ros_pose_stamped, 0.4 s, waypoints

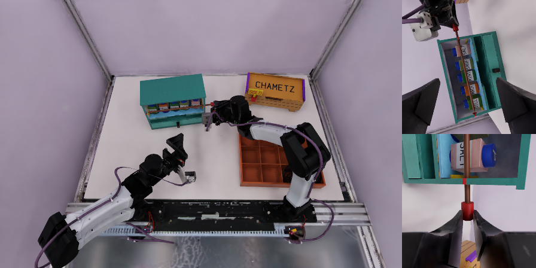R 446 -9 145, 60 71 -37, 46 7 88, 18. L 237 133 164, 72 -65 -26, -20 17 -97, 89. Camera -159 29 954, 49 3 -87, 1 -100 -2
right_pose: {position: {x: 0.4464, y: -0.0085, z: 0.1448}, orientation: {x: 0.404, y: 0.724, z: 0.549, w: 0.110}}
right_gripper: {position: 0.0176}
left_pose: {position: {x: 0.2375, y: 0.1332, z: 0.1639}, orientation: {x: -0.325, y: 0.724, z: -0.556, w: 0.247}}
left_gripper: {position: 0.0891}

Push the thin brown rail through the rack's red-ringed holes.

right_pose: {position: {x: 0.4451, y: -0.0003, z: 0.1449}, orientation: {x: 0.405, y: 0.724, z: 0.547, w: 0.111}}
right_gripper: {position: 0.0000}
left_pose: {position: {x: 0.2373, y: 0.1332, z: 0.1634}, orientation: {x: -0.323, y: 0.724, z: -0.558, w: 0.246}}
left_gripper: {position: 0.0898}
